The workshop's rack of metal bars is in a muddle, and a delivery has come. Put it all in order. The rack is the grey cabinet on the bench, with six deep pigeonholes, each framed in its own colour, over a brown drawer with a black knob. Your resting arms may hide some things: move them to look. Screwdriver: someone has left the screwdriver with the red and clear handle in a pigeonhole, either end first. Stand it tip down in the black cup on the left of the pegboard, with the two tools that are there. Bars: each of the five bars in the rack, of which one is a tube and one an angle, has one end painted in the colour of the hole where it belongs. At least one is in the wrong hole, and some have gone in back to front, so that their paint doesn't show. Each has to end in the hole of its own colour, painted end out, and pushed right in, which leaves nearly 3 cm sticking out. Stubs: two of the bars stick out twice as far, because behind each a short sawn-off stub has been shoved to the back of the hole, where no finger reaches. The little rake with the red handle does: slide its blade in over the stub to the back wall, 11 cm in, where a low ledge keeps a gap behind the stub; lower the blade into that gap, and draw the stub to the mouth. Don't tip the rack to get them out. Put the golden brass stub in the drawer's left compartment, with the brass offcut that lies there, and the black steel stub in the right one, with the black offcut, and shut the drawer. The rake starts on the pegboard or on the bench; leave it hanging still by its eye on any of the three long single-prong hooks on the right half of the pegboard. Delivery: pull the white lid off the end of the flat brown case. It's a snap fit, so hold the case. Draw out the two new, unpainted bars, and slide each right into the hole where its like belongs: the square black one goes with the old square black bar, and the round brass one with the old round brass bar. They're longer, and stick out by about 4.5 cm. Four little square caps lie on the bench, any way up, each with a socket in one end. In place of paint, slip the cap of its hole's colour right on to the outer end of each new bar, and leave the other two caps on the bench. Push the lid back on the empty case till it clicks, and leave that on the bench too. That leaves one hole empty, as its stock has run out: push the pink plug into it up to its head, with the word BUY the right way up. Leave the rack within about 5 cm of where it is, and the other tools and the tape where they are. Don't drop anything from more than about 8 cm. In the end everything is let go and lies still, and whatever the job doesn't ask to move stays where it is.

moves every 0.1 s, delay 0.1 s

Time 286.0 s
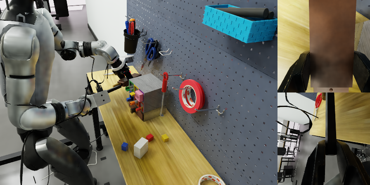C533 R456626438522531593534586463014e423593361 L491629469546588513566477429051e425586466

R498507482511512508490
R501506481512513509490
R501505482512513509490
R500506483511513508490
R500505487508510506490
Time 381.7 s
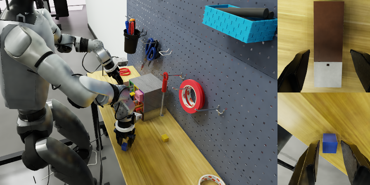C533 R488647383499600501592501460021e466573364 L478638482537590521546502411061e420581474

R499501499499500500489
R498501499500500501491
R498501499499500501491
R499501500500500501491
R499488499500500500490
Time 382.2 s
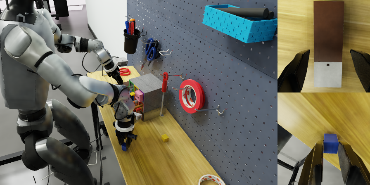C533 R488647383499600501591501460019e465572362 L478638482537590521546502411061e420581474

R499474500501500499490
R500476505508502496490
R501486512514504492490
R502496514518505490490
R505497516521505488490
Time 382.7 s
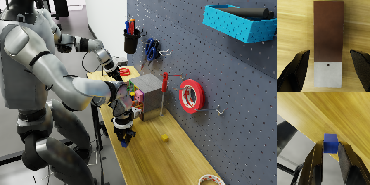C533 R487641383507599511590499456019e463571355 L478638482537590521546502411061e420581474

R508497516522506486490
R508497516522506486490
R509496517522506486490
R510495515521506486490
R510495513521506485490
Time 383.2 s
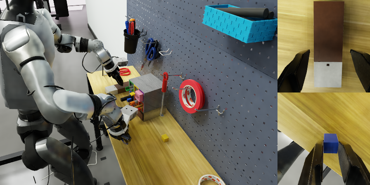C533 R489642388526589538584498446019e453574347 L478638482537590521546502411061e420581474

R511495511520507485490
R511495510520507485490
R510495511520507485490
R509496508520507486490
R508496507520507486490
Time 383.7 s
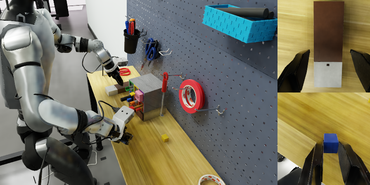C533 R492642393547567557578499437019e445579346 L478638482537590521546502411061e420581474

R505502503513504490490
R502506499505502495490
R500509497
R499508499
R498508501
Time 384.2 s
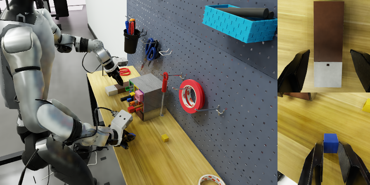C533 R494643394555557562575500434019e442584349 L478638482537590521546502411061e420581474

R498507500
R497507501
R497507501
R497505501
R497503500
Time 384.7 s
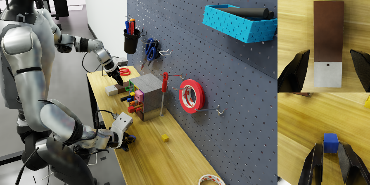C533 R495646394555556561575499433019e442585351 L478638482537590521546502411061e420581474

R497501501
R497501502
R497501502
R497501502
R496501502
R496501502
R496501502
R496501502
R496501502
R497501502
R496501502
R497501501501499500518
R497501501501499500518
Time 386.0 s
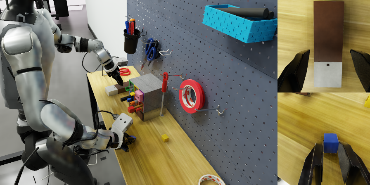C533 R495646394555556562575499434022e442586352 L478638482537590521546502411061e420581474

R497502501500499500513
R497501501
R497501501
R497501501
R497501501
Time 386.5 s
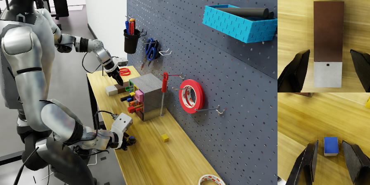C533 R494646394555556562575499434035e442585351 L478638482537590521546502411061e420581474

R490494492
R483487484
R485489488495500507500
R494492500491502511500
R498497504487502515500
R495501503485502517500
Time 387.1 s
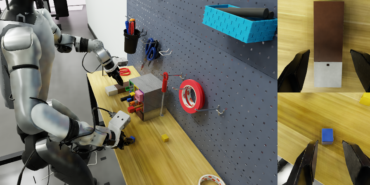C533 R492642390550566556575498434035e443580345 L478638482537590521546502411061e420581474

R494503500484502518500
R493503498484502518500
R494503497483502518500
R494503496483502517500
R493503497489501512500
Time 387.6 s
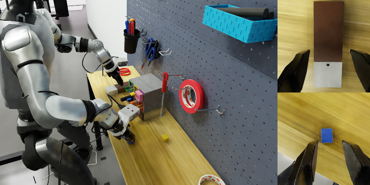C533 R493641391534587536574499433035e451577347 L478638482537590521546502411061e420581474

R493504495494501507500
R495503496498501503500
R498501499
hold
hold
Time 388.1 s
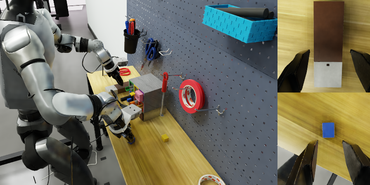C533 R491642389529591531574499433035e454576350 L478638482537590521546502411061e420581474

R501506503500499501500
R504510506500498501500
R506512506500497500500
R506510503500497499500
R505508502500497499500
R505507502
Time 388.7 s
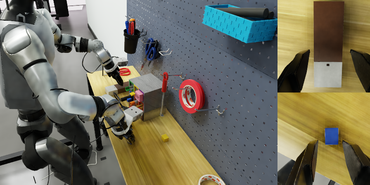C533 R492646392527591532576501435035e455578353 L478638482537590521546502411061e420581474

R504505502499498499500
R504505502
R504506502
R503504501
R502502500
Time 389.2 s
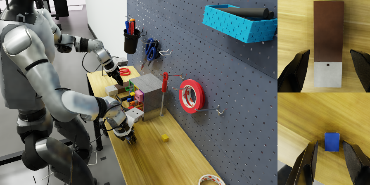C533 R493649392526591532576501436035e456579355 L478638482537590521546502411061e420581474

hold
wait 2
R501499501500499499494
R501499501500499499494
R501499501501499500476
R501499501501499500479
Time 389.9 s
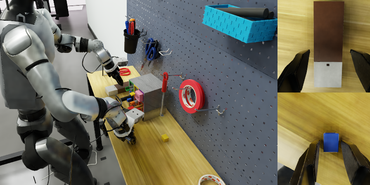C533 R493649393527591532577500436021e456579355 L478638482537590521546502411061e420581474

R501499500500500500489
R501500499499500499491
R501500499499500499491
R500499499500500500491
hold
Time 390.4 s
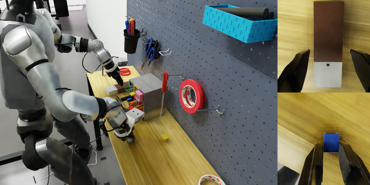C533 R493649393527591533577500436018e456579355 L478638482537590521546502411061e420581474

hold
hold
hold
hold
Re510489499
Re512487499
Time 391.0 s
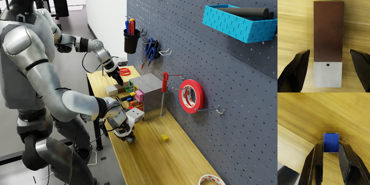C533 R494648392527591533578499437018e457578355 L478638482537590521546502411061e420581474

R498502501
R495505501
R500502499
hold
hold
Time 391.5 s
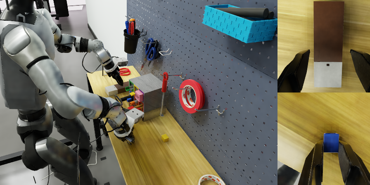C533 R493649392526591532578500437018e459576355 L478638482537590521546502411061e420581474

hold
hold
hold
R500486502
R499471503
R491473518500503500490
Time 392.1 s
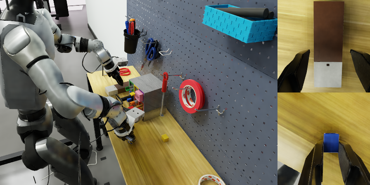C533 R494645392527591532577499436018e460575355 L478638482537590521546502411061e420581474

R485483532501506500490
R481490539501509501490
R488494522500507501490
R488495522500507501490
R487495527500507500490
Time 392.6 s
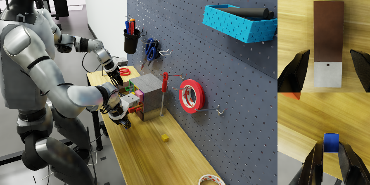C533 R489640404531591529570498429018e459577358 L478638482537590521546502411061e420581474

R481495536501508501490
R487496524500507500490
R487496524500507500490
R486495528500508500490
R482494536501509501490
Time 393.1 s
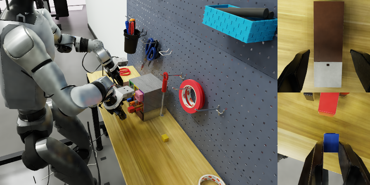C533 R482638419534590527563499422018e458582366 L478638482537590521546502411061e420581474

R487496524500508501490
R490498520499507500490
R489498520500506500490
R488497522500506501490
R491497517500505500490
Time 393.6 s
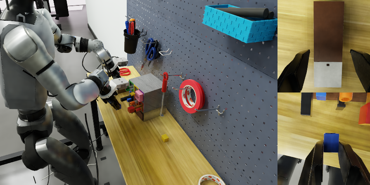C533 R477636430537590523554499416018e455586376 L478638482537590521546502411061e420581474

R492498515500504500490
R494498513
R495498511500502500490
R496498508
R500499507
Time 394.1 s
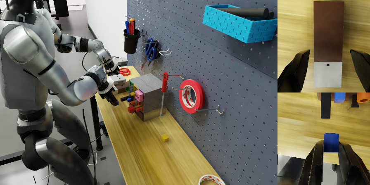C533 R475636435537591521550500413018e454587382 L478638482537590521546502411061e420581474

R504498506
R505498507
R503498507
R501499506
R499499504
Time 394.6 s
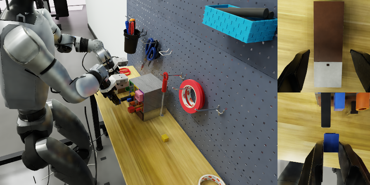C533 R478636436537591519549498413018e454586384 L478638482537590521546502411061e420581474

R498499504
R498498504
R498498504
R497498504
R498498504
R498498504
R498498504
R498498504
R498498504
R498498503
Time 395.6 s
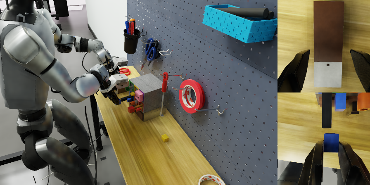C533 R477636436537591520549499413018e454586384 L478638482537590521546502411061e420581474

R499498502
R499499502
hold
hold
hold
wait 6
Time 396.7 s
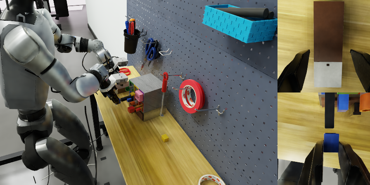C533 R477636437537591521550500413018e455585385 L478638482537590521546502411061e420581474

R500500501
R500501502498500500490
R503501503
R506501502
R506501500
R505501501
R505501501
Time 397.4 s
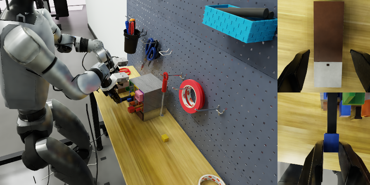C533 R478636438537591520550498414019e455584387 L478638482537590521546502411061e420581474

R505500502
R506500502
R506500502
R505499501
R503499500
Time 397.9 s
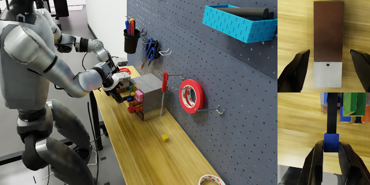C533 R480636439537591519550498414019e456583388 L478638482537590521546502411061e420581474

R502499499
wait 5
R504499502
R506499504
R506500503
R504501502
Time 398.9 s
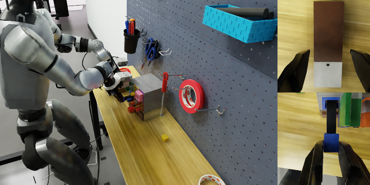C533 R482635440537591519550498413019e457582389 L478638482537590521546502411061e420581474

R503500501
R503500501
R503499501501500499490
R504498502
R505498502
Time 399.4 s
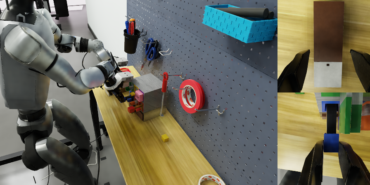C533 R482636440536591520551498414019e457582390 L478638482537590521546502411061e420581474

R505498501
R505498501
R505497501
R505497501
R505497501
R505497501
R505497501
R505498501
R505498501
R505498501
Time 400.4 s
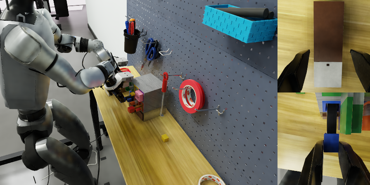C533 R482636440536591520551499414019e458581390 L478638482537590521546502411061e420581474

R504497501
R504497501
R504497501
R504497501
R504498501
R504497501
R504498501
R504498501501502498518
R504498501501502498518
R501499501500501499513
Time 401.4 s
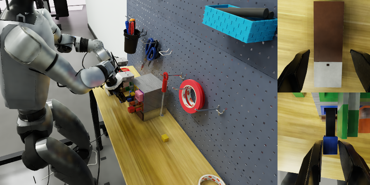C533 R485634441539590521549499413033e458581390 L478638482537590521546502411061e420581474

R496503498
R496503498
R495503499
R495503498
R489490495
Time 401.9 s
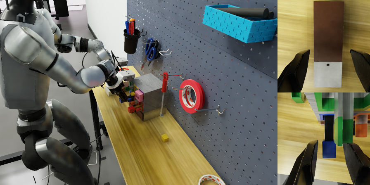C533 R485634441540590520549498413035e458581390 L478638482537590521546502411061e420581474

R483476493
R478470493500498503500
R477470494500497504500
R483482495500498504500
R488494497500498504500
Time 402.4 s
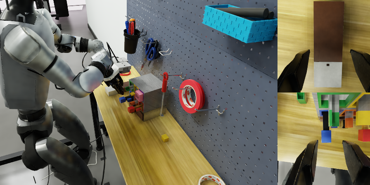C533 R481622439541589520549497413035e458583387 L478638482537590521546502411061e420581474

R492503498499499503500
R493505498499499503500
R493505498499499503500
R493505498499499503500
R493505498499499503500
R493505498499499503500
R493505498500499503500
R493505499500498503500
R493505499500498503500
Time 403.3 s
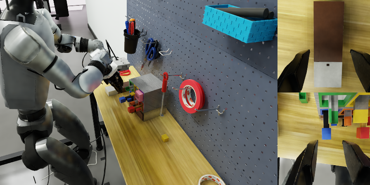C533 R481621438541589520548497413035e457583386 L478638482537590521546502411061e420581474

R493505498499499503500
R493505498499499503500
R493505498499499503500
R493505499499499503500
R493505499499499503500
R493505499499499503500
R493505499499499503500
R493505499499499503500
R494505499
R496503498
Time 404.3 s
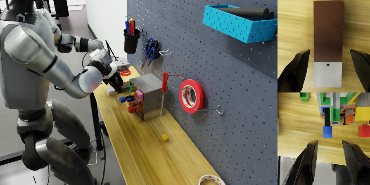C533 R479622438539590520549498413035e457583386 L478638482537590521546502411061e420581474

R498502499
R498501500
hold
hold
hold
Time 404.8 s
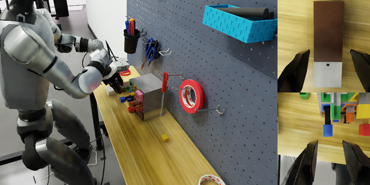C533 R479622438539590520549498413035e457583386 L478638482537590521546502411061e420581474

hold
hold
hold
hold
hold
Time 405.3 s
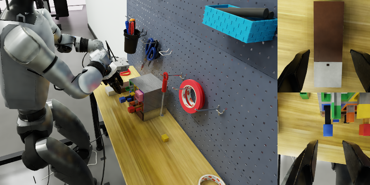C533 R479622438539590520549498413035e457583386 L478638482537590521546502411061e420581474

hold
hold
hold
hold
